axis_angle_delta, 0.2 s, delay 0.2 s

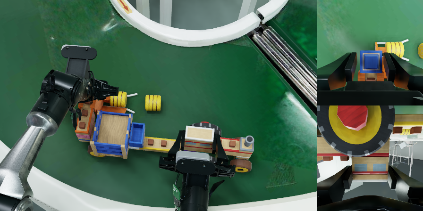R 375 1 122, 98 8 -20, -8 100 0, 63. L 450 282 109, 47 4 -88, 9 -100 0, 41. Camera 10 22 1019, 42 9 -90, 20 -98 0

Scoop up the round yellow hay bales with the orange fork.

right position: -0.1 0.1 -0.2; rotation: -0.30 0.92 0.25 0.9; gripper: 2.2
left position: 0.0 0.0 0.3; gripper: 3.2
